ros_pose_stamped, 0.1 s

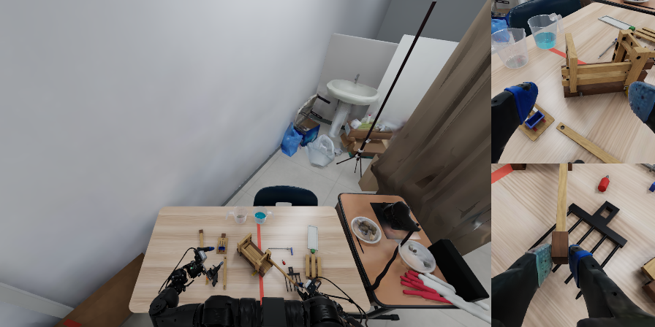R 195 -183 47, 59 62 -52, 72 -69 0, 13. L 281 217 185, 60 -77 -21, -79 -61 0, 79. Camera -109 75 1221, 70 2 -71, 3 -100 1
right_pose: {position: {x: 0.1948, y: -0.1830, z: 0.0475}, orientation: {x: -0.801, y: -0.341, z: -0.452, w: 0.193}}
right_gripper: {position: 0.0128}
left_pose: {position: {x: 0.2811, y: 0.2174, z: 0.1852}, orientation: {x: 0.698, y: -0.344, z: 0.564, w: 0.277}}
left_gripper: {position: 0.0787}

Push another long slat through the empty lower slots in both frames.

right_pose: {position: {x: 0.2043, y: -0.1731, z: 0.0456}, orientation: {x: -0.800, y: -0.340, z: -0.454, w: 0.195}}
right_gripper: {position: 0.0000}
left_pose: {position: {x: 0.2811, y: 0.2174, z: 0.1851}, orientation: {x: 0.698, y: -0.344, z: 0.564, w: 0.277}}
left_gripper: {position: 0.0798}
